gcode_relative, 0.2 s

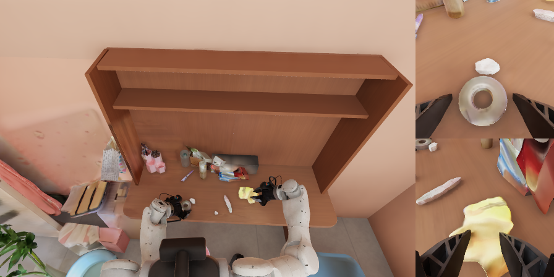R 478 -343 47, 32 63 -71, 89 -45 0, 36. L 433 54 14, 47 -48 -74, -72 -70 0, 79. Camera -119 -59 1170, 68 -2 -73, -2 -100 1

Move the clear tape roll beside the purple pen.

T1 G91 G1 X-0.5 Y-1.9 Z-9.1 A-0.2 B0.1 C0.0 S35.1
T2 G91 G1 X0.1 Y0.5 Z0.8 A0.2 B-0.1 C-0.1 S79.1
